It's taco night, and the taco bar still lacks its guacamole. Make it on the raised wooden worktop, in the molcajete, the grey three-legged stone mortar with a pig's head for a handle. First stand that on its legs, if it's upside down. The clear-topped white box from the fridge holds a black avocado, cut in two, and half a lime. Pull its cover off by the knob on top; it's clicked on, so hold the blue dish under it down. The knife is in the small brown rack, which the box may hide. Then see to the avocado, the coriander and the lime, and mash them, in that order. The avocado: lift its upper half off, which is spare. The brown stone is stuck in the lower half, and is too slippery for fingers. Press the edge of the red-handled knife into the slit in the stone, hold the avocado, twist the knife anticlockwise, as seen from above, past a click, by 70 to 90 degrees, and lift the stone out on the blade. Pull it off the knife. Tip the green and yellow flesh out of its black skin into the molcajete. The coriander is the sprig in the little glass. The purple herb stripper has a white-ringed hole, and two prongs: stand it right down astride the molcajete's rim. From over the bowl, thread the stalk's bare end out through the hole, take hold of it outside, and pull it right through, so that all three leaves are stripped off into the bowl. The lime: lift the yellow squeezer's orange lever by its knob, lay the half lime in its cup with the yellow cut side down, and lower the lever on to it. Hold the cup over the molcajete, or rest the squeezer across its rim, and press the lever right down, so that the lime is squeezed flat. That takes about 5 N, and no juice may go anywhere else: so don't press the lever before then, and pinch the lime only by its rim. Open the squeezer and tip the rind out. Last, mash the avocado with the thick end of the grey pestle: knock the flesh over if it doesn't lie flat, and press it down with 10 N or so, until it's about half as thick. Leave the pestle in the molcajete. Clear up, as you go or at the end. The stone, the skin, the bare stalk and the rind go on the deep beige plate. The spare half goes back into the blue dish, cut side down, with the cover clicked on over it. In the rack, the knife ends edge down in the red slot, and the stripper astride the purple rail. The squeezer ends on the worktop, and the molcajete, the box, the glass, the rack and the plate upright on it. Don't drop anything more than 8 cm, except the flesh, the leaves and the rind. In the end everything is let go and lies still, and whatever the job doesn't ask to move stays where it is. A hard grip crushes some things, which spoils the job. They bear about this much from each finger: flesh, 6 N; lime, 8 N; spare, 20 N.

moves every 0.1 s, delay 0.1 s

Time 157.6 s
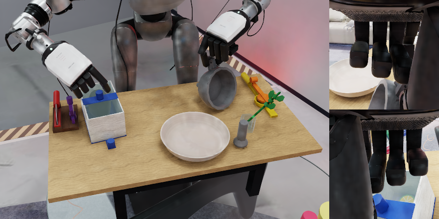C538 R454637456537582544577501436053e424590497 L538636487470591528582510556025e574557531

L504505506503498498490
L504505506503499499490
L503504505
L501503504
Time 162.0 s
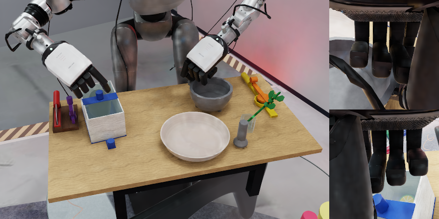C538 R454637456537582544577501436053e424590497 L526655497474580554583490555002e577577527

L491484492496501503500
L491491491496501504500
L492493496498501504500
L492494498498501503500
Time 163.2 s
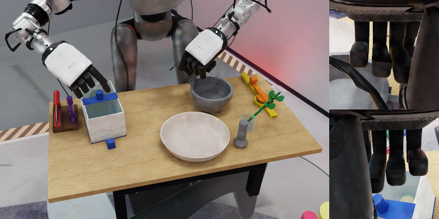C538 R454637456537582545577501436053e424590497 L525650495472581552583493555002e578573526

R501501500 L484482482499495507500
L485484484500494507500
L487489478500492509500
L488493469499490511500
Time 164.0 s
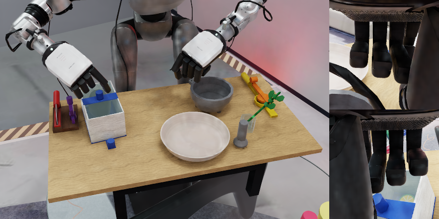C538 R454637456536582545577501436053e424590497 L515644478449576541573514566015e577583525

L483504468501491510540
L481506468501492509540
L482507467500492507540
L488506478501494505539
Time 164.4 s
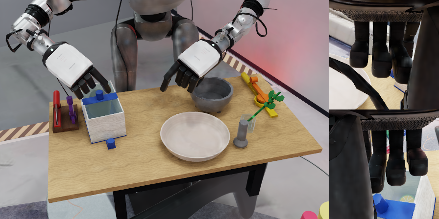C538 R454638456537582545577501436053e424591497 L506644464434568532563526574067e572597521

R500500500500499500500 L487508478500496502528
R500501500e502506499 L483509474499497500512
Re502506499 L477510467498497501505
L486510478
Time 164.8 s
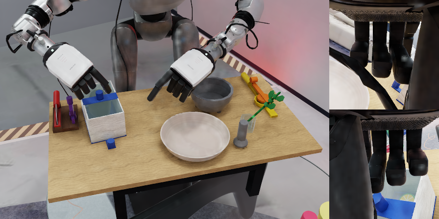C538 R455638456537582545577500436053e424591497 L499646455430565528558530576092e566605515

L484513481500500496500
L479514479499502493500
R500500499 L472515473497503492500
L482514482498502492500
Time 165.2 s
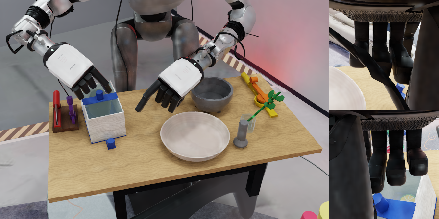C538 R454638456536582545577501437053e424592497 L491649448433569528561529574092e559611508

L483516487499504490500
L482515489499506489500
R501501500 L480514487498507488500
L486512491498505490500
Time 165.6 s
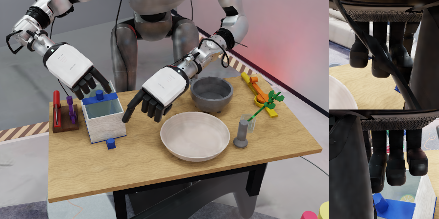C538 R454638456536582545577501437053e425592496 L485654444441575531567524570092e554614500

L490511493499505491500
L492509494499505492500
L492508494499504493500
L493506495498503495500
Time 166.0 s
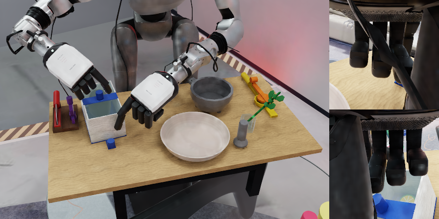C538 R455638456536582545577501436053e425593497 L481658443452581534574516565092e549614494

Re502506500 L493504495498503495500
Re503506500 L494503494498503495500
L493502493498503496500
L494502493498503496500
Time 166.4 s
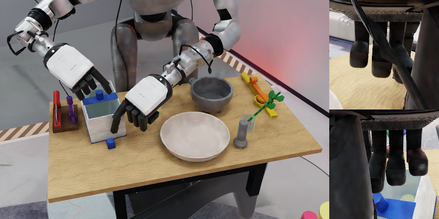C538 R455638456536582545577501436053e425594497 L479661443458583535577512563092e547614492

L496500494498502497500
L497497495
L498496495
L498495494
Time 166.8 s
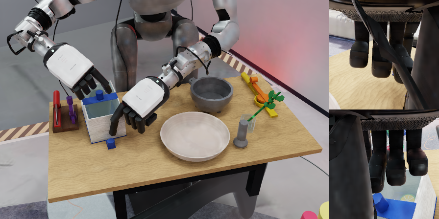C538 R455638456536582545577501437053e425594497 L479662443461585536578510561092e546614491

L498495494
L498494494
L498496496
L499497497
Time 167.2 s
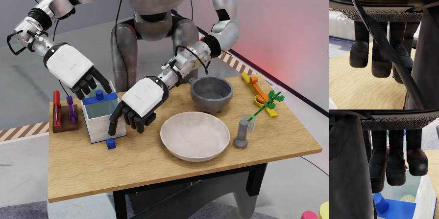C538 R455638456536582545577501437053e425594497 L478661442461585535579511561092e546614490

L500497497
L500498498
hold
hold
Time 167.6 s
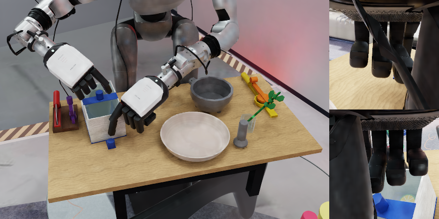C538 R455638456536582545577501437053e426594497 L478661441461585535578511561092e545614490

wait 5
R500505500 L499507498
R500510500 L497514497500501500500
R499515501 L498516498
R498518504 L500516501
R498518505 L502512503502501499500
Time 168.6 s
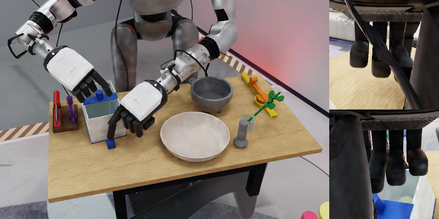C538 R455641455537582543577499436053e426596496 L477664440461585535579512561092e544614489

R498517505 L503509504
R498513505 L504508504
R499508505501499501460 L505509505502500498500
R499505504501499501460 L507512506503499497500
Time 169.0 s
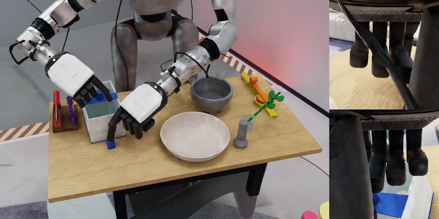C538 R455645455537582543577499436041e428599494 L477665440461585534579512560093e544613488

R500503503501499501476 L508513507504499496500
R499503503501499501488 L509515508504499496500
R500503503501499501488 L510517509505499495500
R500503502501499501488 L511518510505499495500
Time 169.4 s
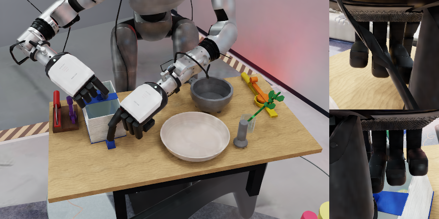C538 R455645455537582543577499436019e428599494 L477665440460585534579513560093e544613488

R500503502 L511518510505499495500
R499503503 L511517510505500495500
R499503503 L511518510505500495500
R499503503e502504499 L511518510505500495500
R500503502e503504499 L511518509505499495500
R499503503 L511517510505499495500
R499503503 L511517510505499495500
R499503503 L510517510505499495500
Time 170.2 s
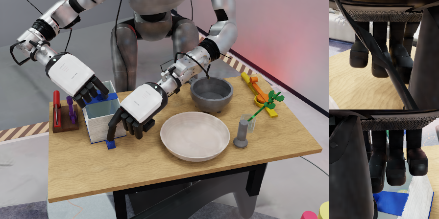C538 R455645455537582543577498436020e428600494 L477665440460585534579513560093e544613488

R499503503 L511517510505499495500
R499503503 L511517510505499495500
R499503503 L510517510505499495500
R499503503 L511517510505499495500
R499503503 L511517510505499495500
R500500500500500500490 L500500500500500500500
hold
L501502501
L502502501
L505505502501499498500
L507508502502499498500
L509511503502499497500
L511513504503499496500
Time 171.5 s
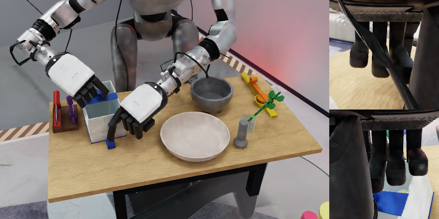C538 R455645455537582543577498437020e428600494 L477665440460585534579513560093e544614489

R500497500 L510513504503499496500
R500493501 L510512504503499496500
R501493500 L510512504503499496500
R501491499 L510512504503499496500
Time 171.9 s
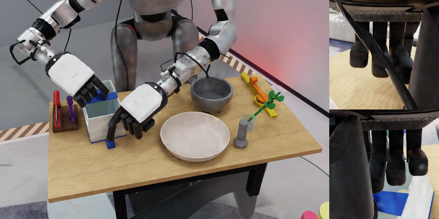C538 R455645456536582544577500437020e428600495 L477665440460585534579513559093e544614489

R502489497 L510512502503498496500
R502488497 L511512502503498496500
R502487496497500498490 L511512501503498496500
R502487496498500498490 L509510502502498497500
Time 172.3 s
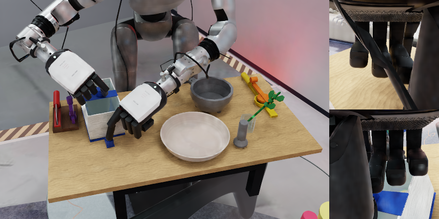C538 R455643457536582545577500437020e427598496 L477665441461585535580513559093e544614489

R501488496e500500501 L510510502502498497500
R502490495e501502501 L509510501502498497500
R502493495497501498490 L509510502502498497500
R501495497 L509510502502498496500
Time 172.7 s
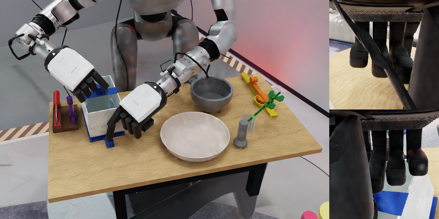C538 R455641456536582545578500437020e427598496 L476665441460585535580513559093e543614489

R501496497 L509509502502498496500
R501496497 L510510502502498496500
R501497497 L509509501502498497500
R500498498 L509509501502498497500
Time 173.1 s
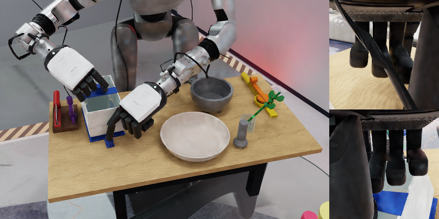C538 R455640456537582544577499437020e428598497 L476665441460585534580513559093e543614489

L509510501503498496500
L509509502503498496500
L510510501502498496500
L510509500502498497500
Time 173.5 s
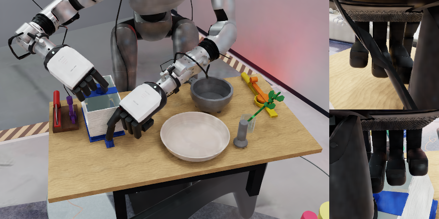C538 R455640456537582543577498436020e427597497 L476665441460585534580513559093e543614489

L510509501502498497500
L509509501502498497500
R501485501 L508508501502498497500
R501470501 L508507501502499497500
R502469500 L509507501502499497500
R503466495 L508506501502499497500
R502463494 L507504500502499498500
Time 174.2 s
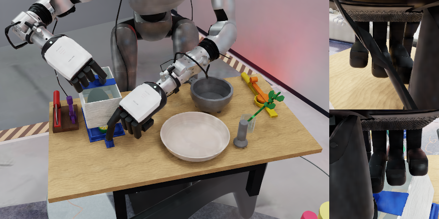C538 R454631457537582544577500437020e425591499 L476665441460585535580513559093e543614489

R501456493499499499490 L507503500502499498500
R500461481499501499490 L506503500
R498467470498502498490 L506502500
R495473464499505499490 L505502500
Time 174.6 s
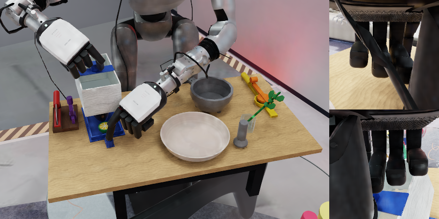C538 R454620453535582545578500438020e422584497 L477665441461585535580512559094e544614489

R493482459499513498490 L504500500500499499500
R494488455498520498490 L503499500
R495494466497518498490 L502500501
R494498470497519499490 L497498504
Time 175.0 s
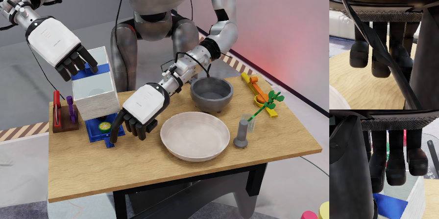C538 R453615440542581540568501427020e421581491 L481666439463586535578508562094e544613489

R495502471497520500490 L492493504499503503500
R493508472499523501490 L493488501499502503500
R494508472500524501490 L494485501498502504500
R493508474499525501490 L496483500499502504500
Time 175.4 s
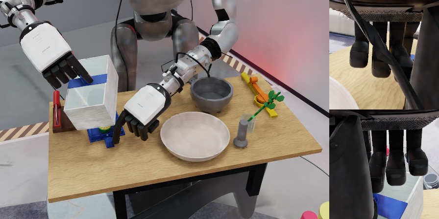C538 R452616432550582529552499415020e421582493 L481666440464586535578507562094e545613489

R493509475499525502490 L498483500499502504500
R493509476499525502490 L499483500499502503500
R494510477500524502490 L498481500498502504500
R493512479500524502490 L498481500499501504500
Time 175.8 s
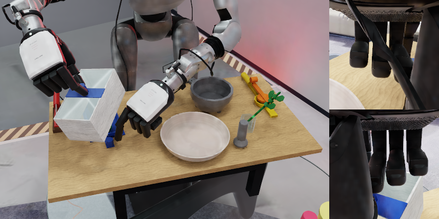C538 R451619424556581515526499404020e422582498 L483663440464586535579507561094e547613489

R492513480500525502490 L498482500499501504500
R491513481499525503490 L499482500499501504500
R490512480498525503490 L496481501499503505500
R489511479497526503490 L491478505499505506500
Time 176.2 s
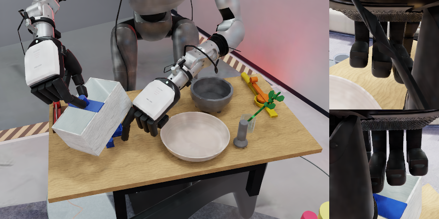C538 R452624419559581502500502400021e422583498 L488661438465587535577505564094e550612490

R488510477497526504490 L488477508499506506500
R489510477497526504486 L487477510500507506500
R488509477496526504485 L484478513501508507500
R489513481498525504484 L487481513502507506478
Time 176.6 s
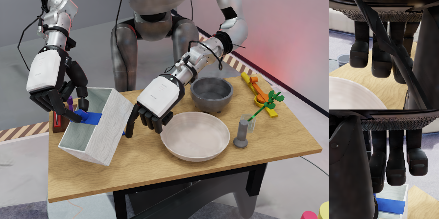C538 R451628413556581485471502404024e423587492 L489658439465586537577505563094e552612490

R489517485499524504484e511525465 L494484508501505505478
R489520487501524504484 L498485505501503504487
R488522488501525504490 L499486505502503503500
R488523489501523504490 L499485506502503504500
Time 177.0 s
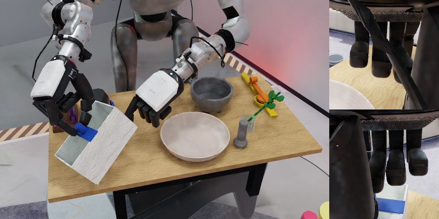C538 R451634406549580466443501418024e428597480 L489655443465584542580503559077e554611490

R488525493502519505490 L499486506502504503500
R491517496502512504490 L497487503501503504500
R490521502504507504490 L496488503501503504500
R489522506504504505490 L498488503501502504500
